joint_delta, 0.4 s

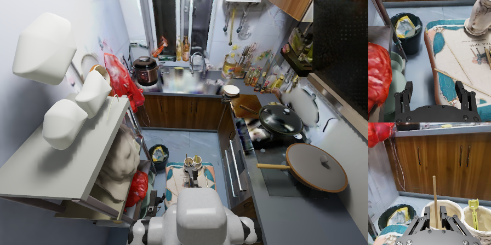R joints 8 13 -51 -71 18 -23 -31, 498 -22 192, 98 21 -4, 21 -98 -3, 17. L joints 60 12 -1 -128 -9 13 -2, 256 218 185, 80 -12 -58, -13 -99 2, 72. Camera -45 64 1351, 66 -4 -75, -2 -100 3

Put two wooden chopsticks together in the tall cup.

R427518532286619811403501
